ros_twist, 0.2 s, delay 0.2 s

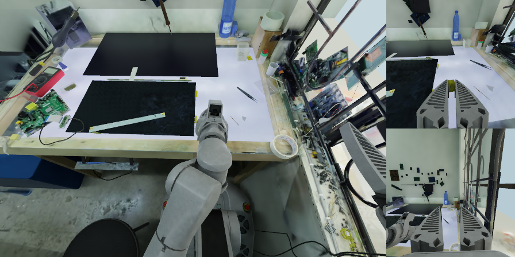R 374 -227 312, 99 9 -7, 9 -100 0, 59. L 595 18 50, 83 -6 -56, -7 -100 1, 19. Camera 233 75 551, 49 2 -87, 4 -100 -1

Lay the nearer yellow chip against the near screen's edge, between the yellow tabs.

right_twist: {linear: {x: 0.000, y: 0.000, z: 0.000}, angular: {x: 0.00, y: 0.00, z: 0.00}}
right_gripper: {position: 0.060}
left_twist: {linear: {x: 0.053, y: 0.047, z: -0.008}, angular: {x: 0.01, y: 0.01, z: 0.03}}
left_gripper: {position: 0.014}
